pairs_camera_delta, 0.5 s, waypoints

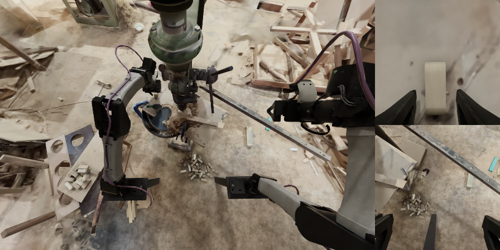R 350 -51 470, -2 -12 99, 100 0 2, 90. L -204 -224 807, 0 -1 100, 100 0 0, 40. Camera 720, 1 -35 -94

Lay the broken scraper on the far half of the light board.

L: position x=+0 y=-20 z=-67 rotation rx=+3.3 ry=+9.6 rz=+24.0 grip=+5
